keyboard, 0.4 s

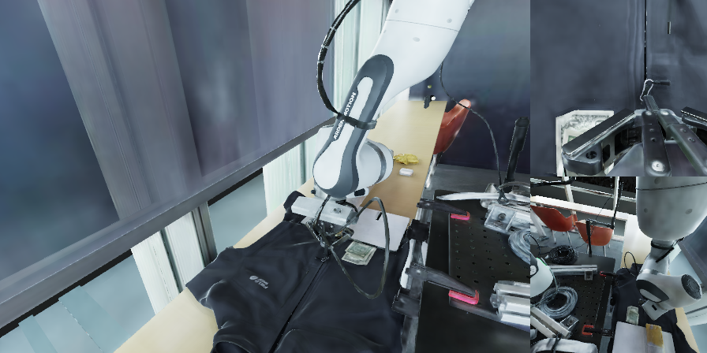R 129 490 560, -7 99 -11, -82 0 58, 0. Camera 351, -4 41 91, 100 9 0

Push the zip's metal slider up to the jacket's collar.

> a28 r2 s40
